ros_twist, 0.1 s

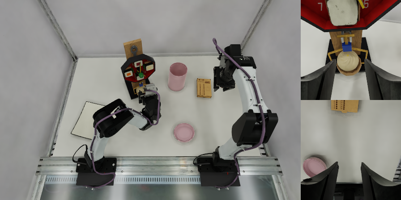R 330 -316 215, 35 -2 -94, -3 -100 1, 37. L 379 60 126, 95 30 -1, 30 -95 -2, 50. Camera -160 2 970, 49 3 -87, 0 -100 -3

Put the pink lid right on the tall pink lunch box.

right_twist: {linear: {x: 0.000, y: 0.000, z: 0.000}, angular: {x: 0.00, y: 0.00, z: 0.00}}
right_gripper: {position: 0.038}
left_twist: {linear: {x: -0.027, y: -0.018, z: 0.004}, angular: {x: 0.00, y: 0.00, z: 0.00}}
left_gripper: {position: 0.050}
